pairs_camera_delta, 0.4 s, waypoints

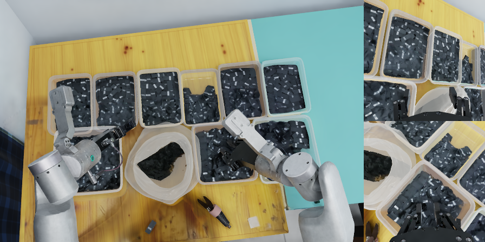R 116 67 950, -47 -16 87, 65 -73 22, 21. L -152 19 929, 31 -33 89, 84 -35 -42, 69. Camera 1020, 0 -29 -96

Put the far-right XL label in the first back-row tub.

R: position x=+0 y=-5 z=-15 rotation rx=+1.4 ry=-1.6 rz=+0.0 grip=-1 | L: position x=+4 y=+2 z=+1 rotation rx=-2.3 ry=-0.6 rz=+0.6 grip=+1
